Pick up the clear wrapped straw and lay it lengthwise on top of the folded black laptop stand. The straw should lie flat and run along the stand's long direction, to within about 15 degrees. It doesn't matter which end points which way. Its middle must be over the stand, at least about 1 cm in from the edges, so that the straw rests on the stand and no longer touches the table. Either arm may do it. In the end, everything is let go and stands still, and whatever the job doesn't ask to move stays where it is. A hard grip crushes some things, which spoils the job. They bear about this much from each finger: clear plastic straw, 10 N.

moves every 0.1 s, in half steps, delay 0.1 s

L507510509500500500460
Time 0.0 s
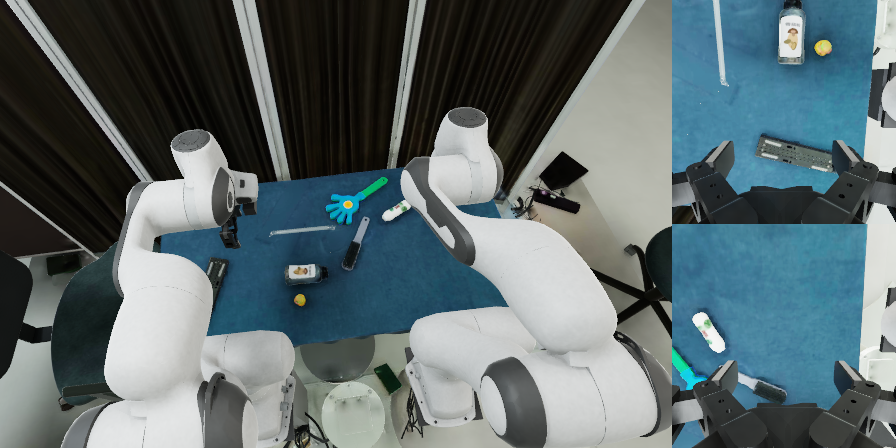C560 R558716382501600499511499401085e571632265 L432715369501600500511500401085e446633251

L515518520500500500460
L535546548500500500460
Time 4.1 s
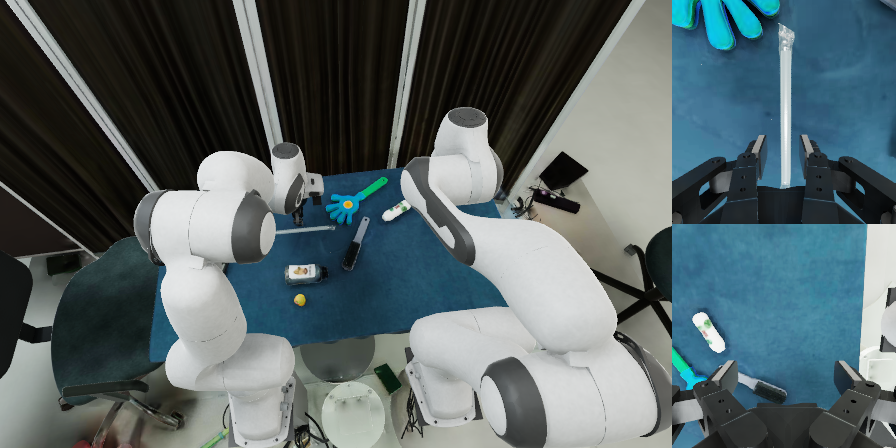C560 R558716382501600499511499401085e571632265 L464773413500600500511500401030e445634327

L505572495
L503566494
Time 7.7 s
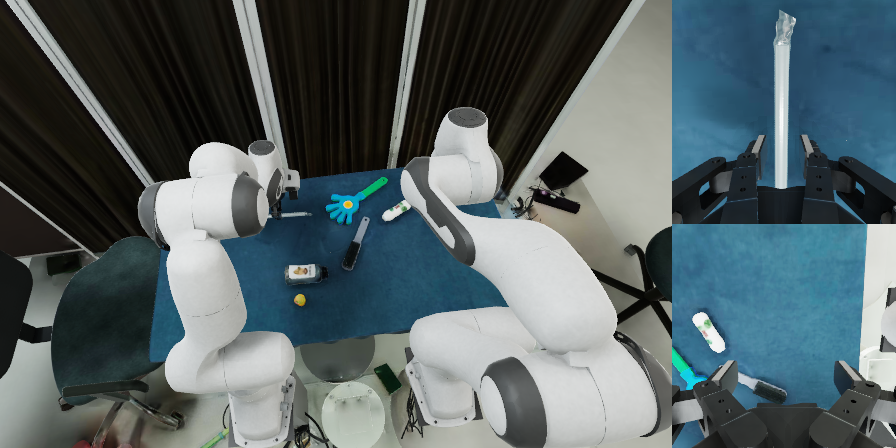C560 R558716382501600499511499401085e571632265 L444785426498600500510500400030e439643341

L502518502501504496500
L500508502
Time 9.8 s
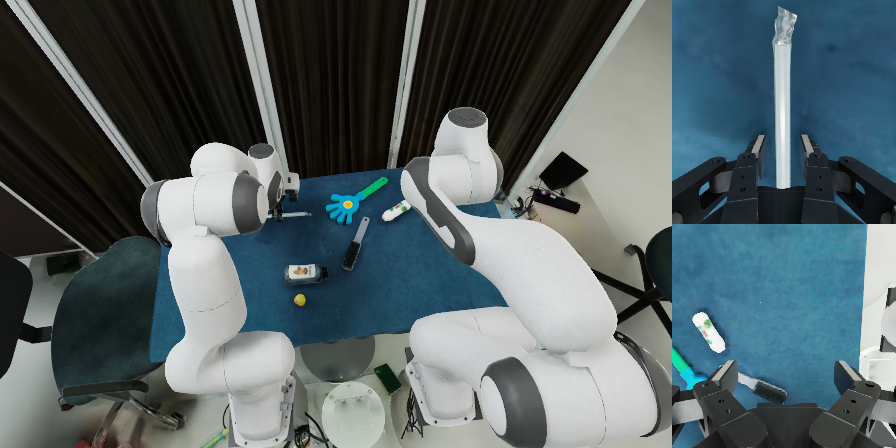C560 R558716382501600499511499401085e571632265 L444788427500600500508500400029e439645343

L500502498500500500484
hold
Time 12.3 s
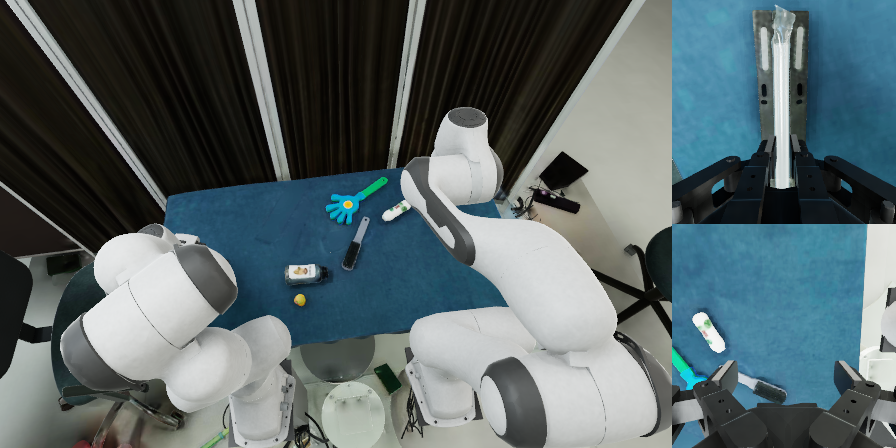C560 R558716382501600499511499401085e571632265 L393772351501600501599499484013e438624288

L499528496
L501520496
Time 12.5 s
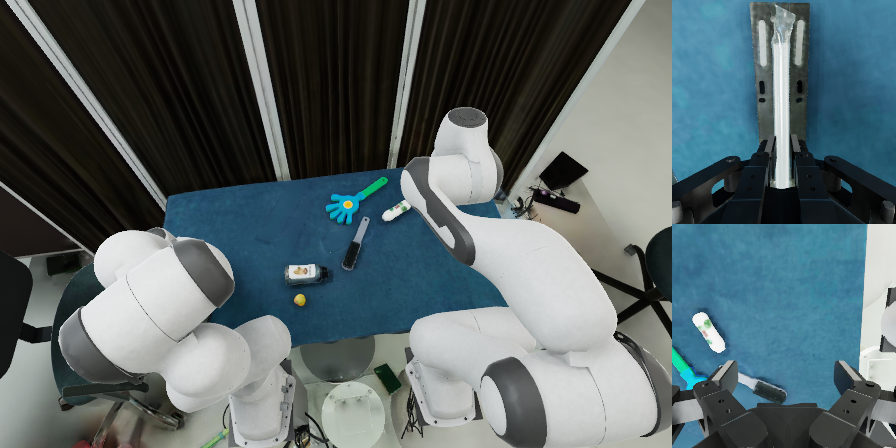C560 R558716382501600499511499401085e571632265 L393774350501600501599499484013e437624290

L500514498
L498510500
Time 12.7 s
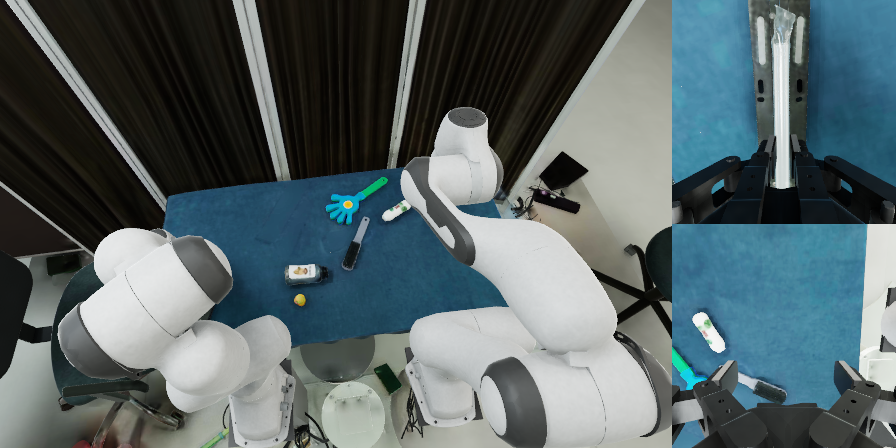C560 R558716382501600499511499401085e571632265 L393775350501600501599499484013e436624291

L498510500
L500510500
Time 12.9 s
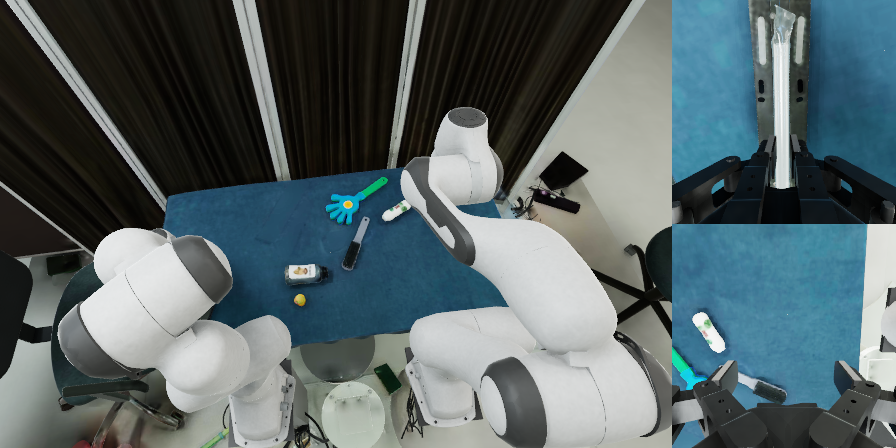C560 R558716382501600499511499401085e571632265 L393775350500600501599500484013e436624292

L500508500
L502506500
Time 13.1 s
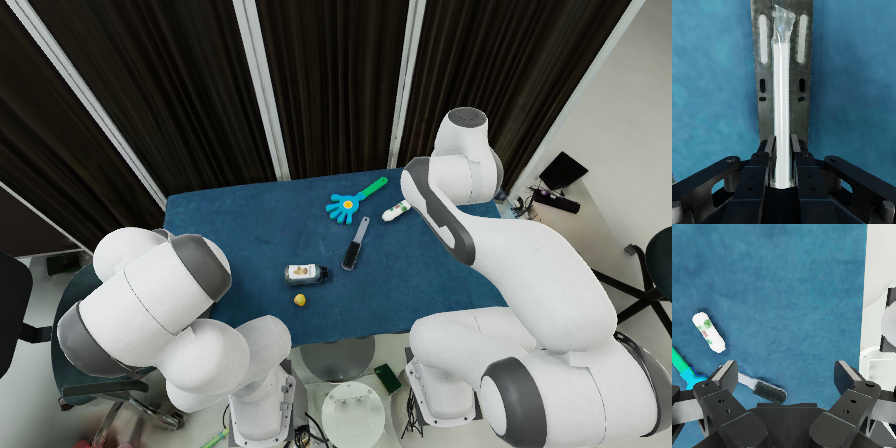C560 R558716382501600499511499401085e571632265 L393775350500600500599500484013e436624292

hold
hold
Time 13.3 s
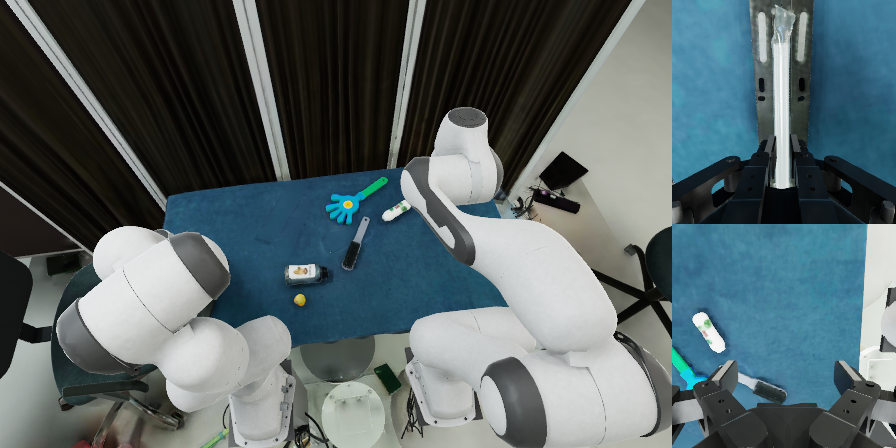C560 R558716382501600499511499401085e571632265 L393776350500600500599500485013e435624293

hold
hold
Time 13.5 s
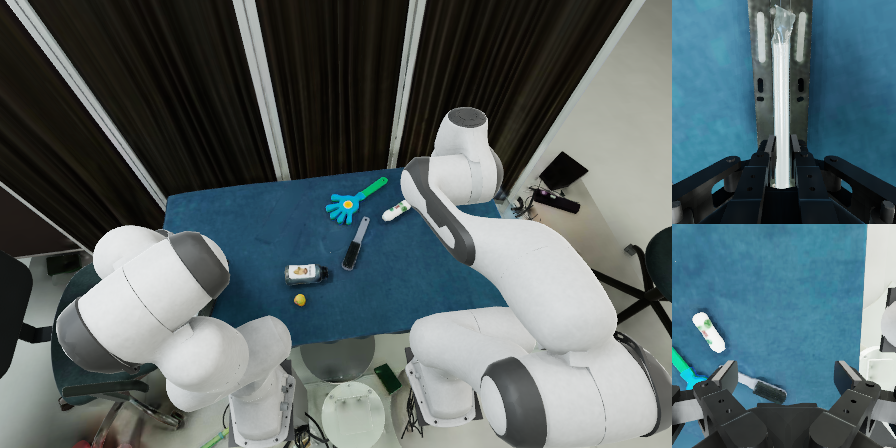C560 R558716382501600499511499401085e571632265 L393776350500600500599500485013e435624293

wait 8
L500504500
L500508500
L500520500
L500532500500498498500
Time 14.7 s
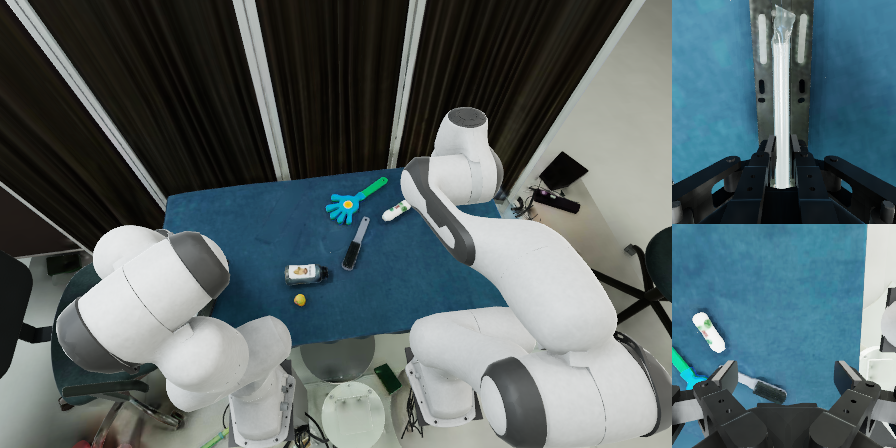C560 R558716382501600499511499401085e571632265 L393776350499600500599501485013e435624293

L500540500
L502544498
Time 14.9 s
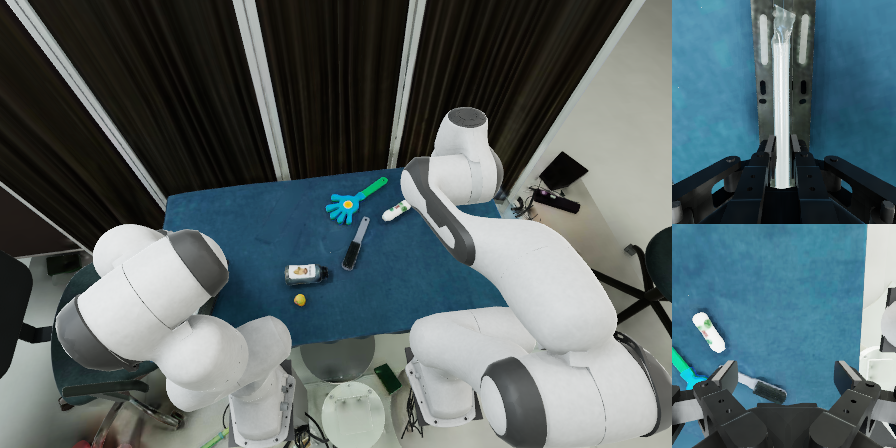C560 R558716382501600499511499401085e571632265 L393777350499600501599501485013e434625295

L502538498
L500530500
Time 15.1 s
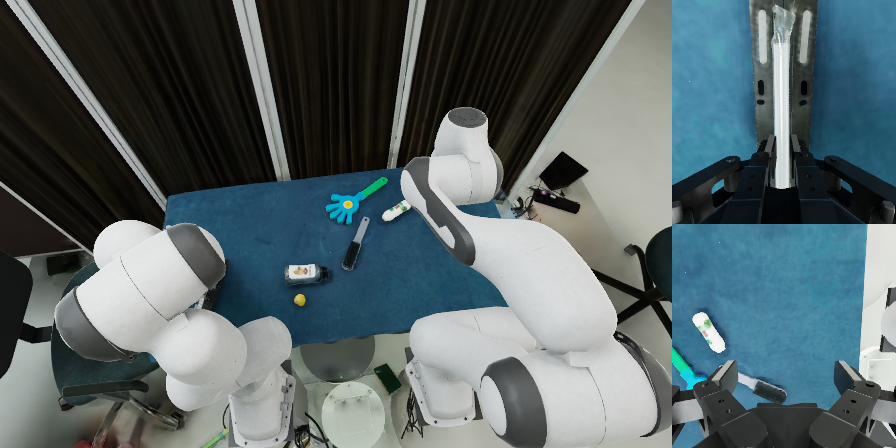C560 R558716382501600499511499401085e571632265 L393779350499600500599501486013e433625297

L496520501
L495512503
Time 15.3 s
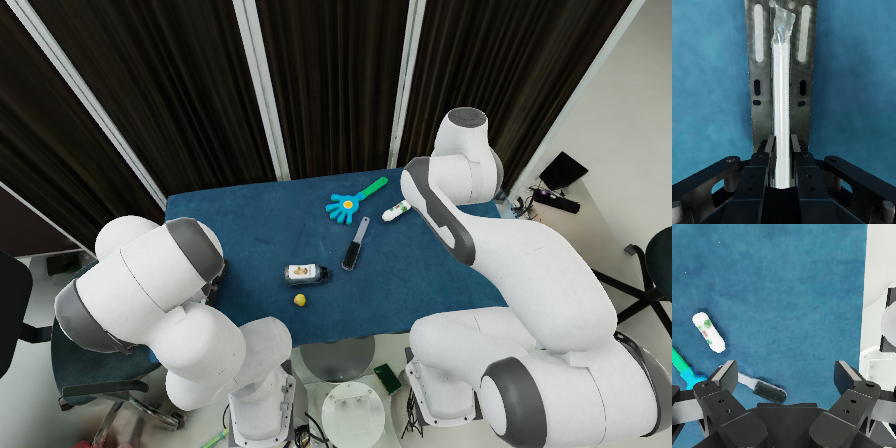C560 R558716382501600499511499401085e571632265 L393782350500600500599500487013e431626300

L496508501
L496506501
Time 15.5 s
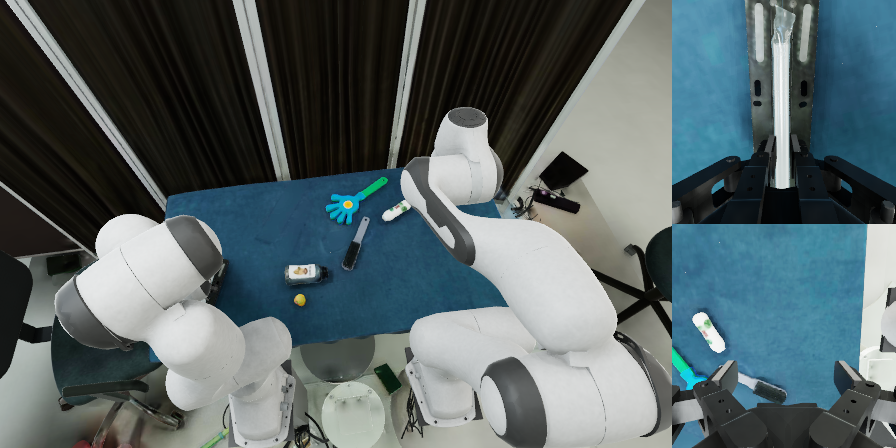C560 R558716382501600499511499401085e571632265 L393782350500600500599500487013e431626301

L498506502
L498506502
